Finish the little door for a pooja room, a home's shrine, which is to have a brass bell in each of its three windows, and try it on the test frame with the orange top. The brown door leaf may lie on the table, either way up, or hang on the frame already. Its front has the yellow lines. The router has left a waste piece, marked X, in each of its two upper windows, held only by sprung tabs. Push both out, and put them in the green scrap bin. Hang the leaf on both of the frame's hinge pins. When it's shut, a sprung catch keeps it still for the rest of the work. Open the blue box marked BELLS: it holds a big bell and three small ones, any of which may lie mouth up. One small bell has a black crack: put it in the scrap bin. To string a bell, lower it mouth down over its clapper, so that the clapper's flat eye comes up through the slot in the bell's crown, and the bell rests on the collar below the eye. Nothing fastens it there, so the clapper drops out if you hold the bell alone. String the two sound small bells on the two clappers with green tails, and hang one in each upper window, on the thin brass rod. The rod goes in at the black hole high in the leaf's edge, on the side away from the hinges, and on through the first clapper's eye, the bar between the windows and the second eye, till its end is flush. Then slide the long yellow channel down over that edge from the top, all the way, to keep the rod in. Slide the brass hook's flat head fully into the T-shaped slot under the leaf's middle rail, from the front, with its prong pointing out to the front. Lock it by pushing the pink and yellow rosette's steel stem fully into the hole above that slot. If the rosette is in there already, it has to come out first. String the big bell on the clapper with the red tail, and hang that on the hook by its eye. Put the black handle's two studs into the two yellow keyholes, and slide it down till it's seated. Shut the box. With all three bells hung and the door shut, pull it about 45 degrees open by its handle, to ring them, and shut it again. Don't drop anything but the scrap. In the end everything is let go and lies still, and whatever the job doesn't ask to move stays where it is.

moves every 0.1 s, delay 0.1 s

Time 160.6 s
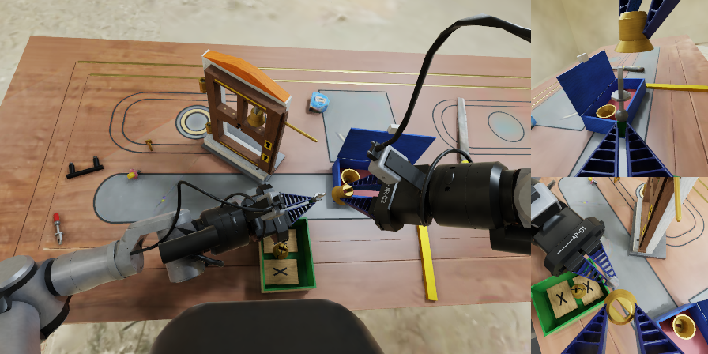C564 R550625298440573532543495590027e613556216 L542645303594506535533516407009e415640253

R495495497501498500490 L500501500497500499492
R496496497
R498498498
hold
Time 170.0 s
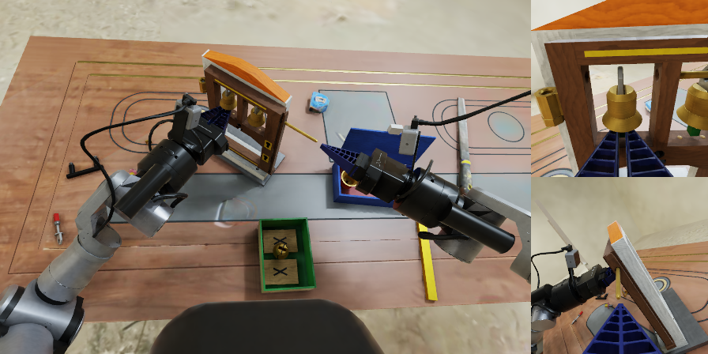C564 R540618321417500556548551571000e622582230 L494632353554501584584500446009e416648245

R489496507
R486495508
R487495508
R487494508
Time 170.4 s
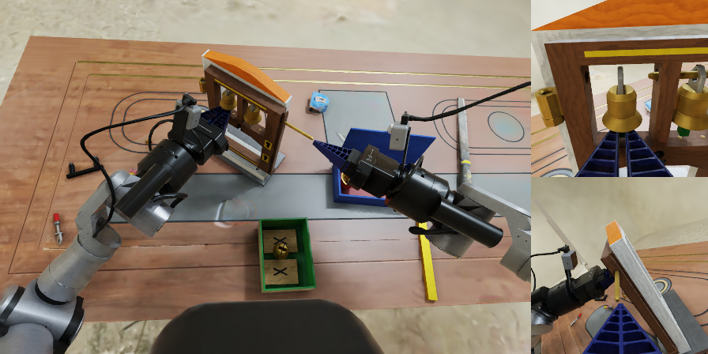C564 R536618324417501556548551571000e622585232 L494632353554501584584500446009e416648245

R487494508
R487494508
R487493508
R487493508
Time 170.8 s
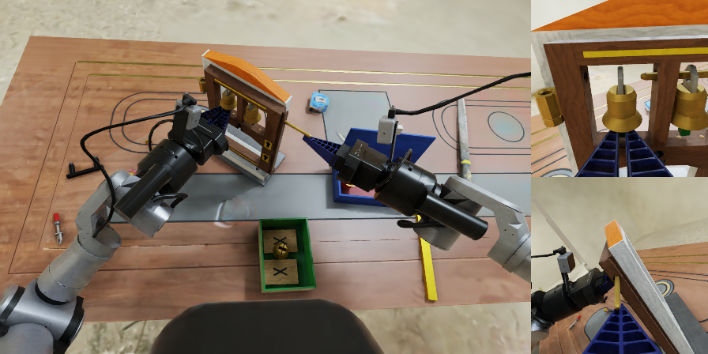C564 R531619326417501556548551571000e622588235 L494632353554501584584500446009e416648245

R487493508
R492493506
R493492505
R492492506
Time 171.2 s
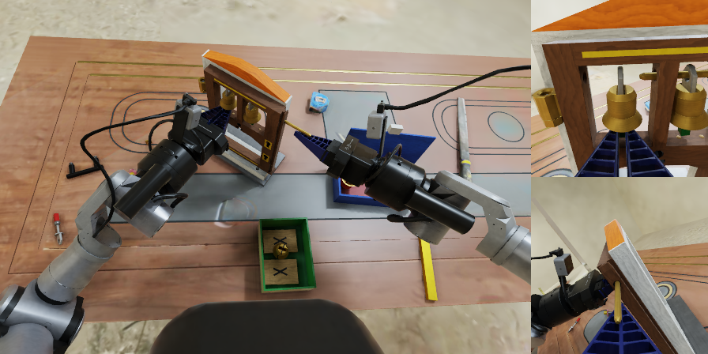C564 R527619329417501556548551571000e621591239 L494631353554501584584500446009e416648245

R491492506
R495492504
R495492504
R494492505
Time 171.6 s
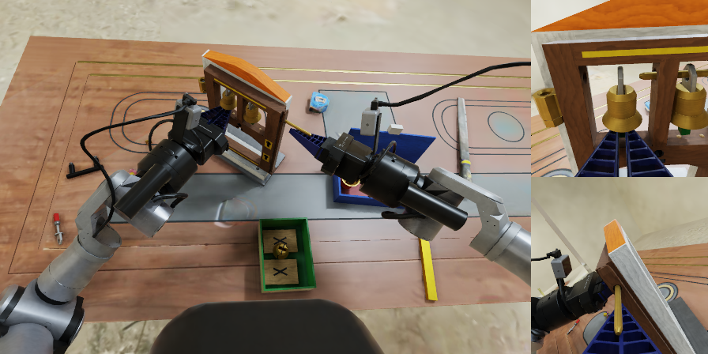C564 R525619330417501556548551571000e620592240 L494631353554501584584500446009e416648245

R493492506
R493492506
R496492503
R497492501
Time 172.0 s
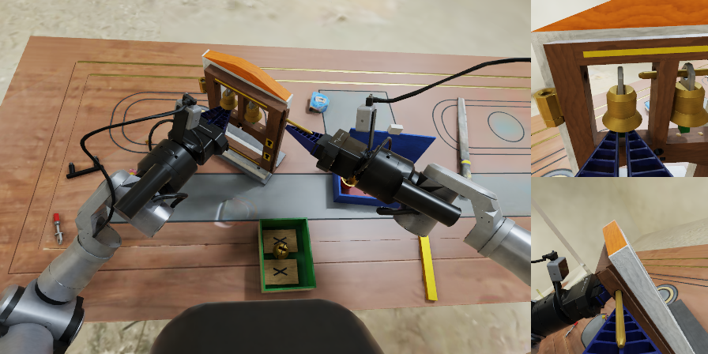C564 R523619332417501556549551571000e620594242 L494631353554501584584500446009e416648245

R497492500
R498492500
R498492500
R497492500
R497492500
R498492500
R498492500
R498492500
R497492500
R497492500
R498493500
R498496499
R498499499
R498502498
R499504498
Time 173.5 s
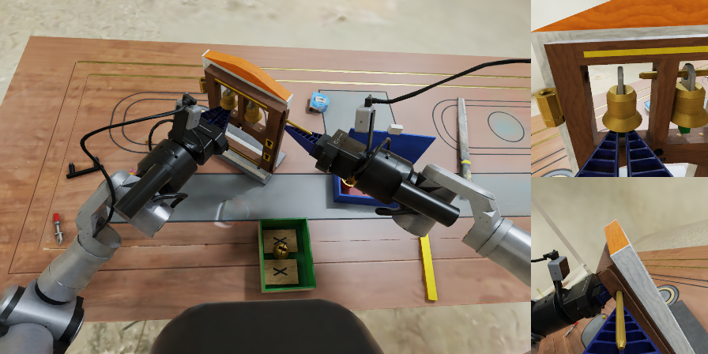C564 R523620332417500556548550572000e620594241 L494631353554501584584500446009e417648245

R509501494501499500500 L501500501498498501492
R518498489 L502500503498496501492
R523499488500499499500 L501497502500497500492
R519499488
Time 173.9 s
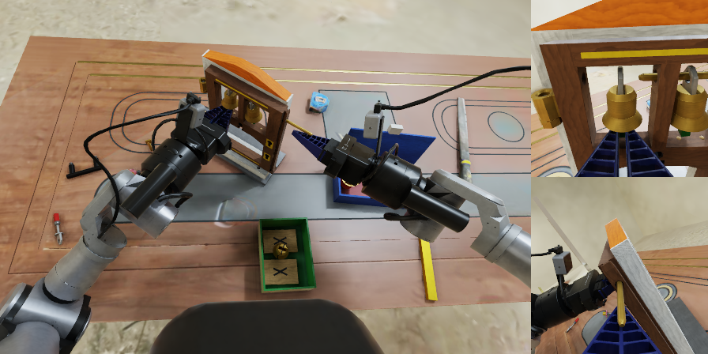C564 R529619328416500554547550573000e621592238 L495631353552503585586500448009e419649245

R512500492 L498500501
R510502493500499500500
R510500493
R511502495 L498501501
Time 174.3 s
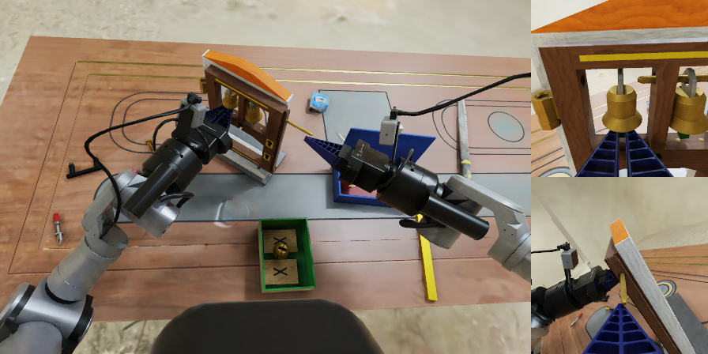C564 R533619325415499553546550574000e622588235 L495631353552503586586500448009e419650245

R509502495 L498501501
R507502496
R504500499
R502497502
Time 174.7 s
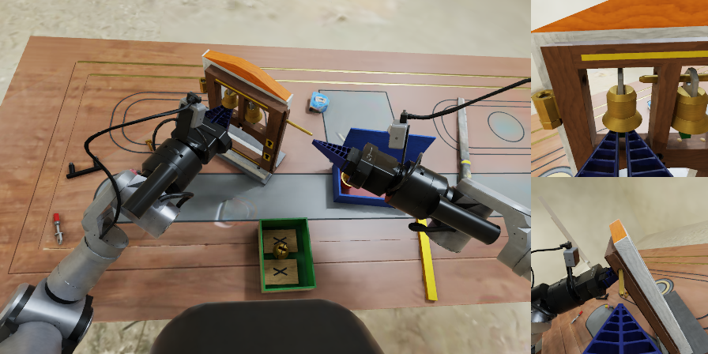C564 R536618324415500553546550573000e622586233 L494631353551503586586500449009e419650245

R502495503
R502495503
R502497502
hold
